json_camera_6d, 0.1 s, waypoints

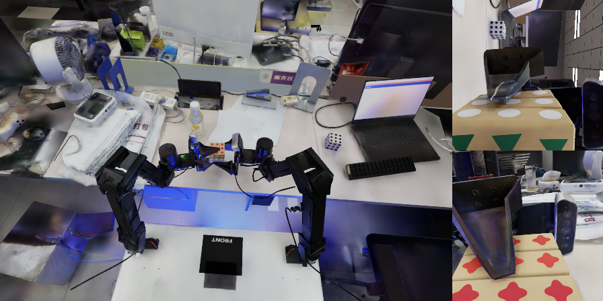R -36 16 933, -100 -6 3, 7 -79 61, 75. L -36 14 928, 96 -21 19, 4 -57 -82, 57. Camera 941, 3 -55 -83
{"right": {"position": [-0.036, 0.016, 0.933], "rotation": [0.019, -0.610, -0.792, 0.067, -0.790, 0.610], "gripper": 0.075}, "left": {"position": [-0.036, 0.014, 0.928], "rotation": [-0.280, -0.797, 0.536, 0.038, -0.567, -0.823], "gripper": 0.057}}

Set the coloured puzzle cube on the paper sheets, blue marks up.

{"right": {"position": [-0.035, 0.014, 0.935], "rotation": [0.021, -0.610, -0.792, 0.068, -0.790, 0.610], "gripper": 0.016}, "left": {"position": [-0.036, 0.015, 0.928], "rotation": [-0.282, -0.798, 0.533, 0.049, -0.566, -0.823], "gripper": 0.016}}
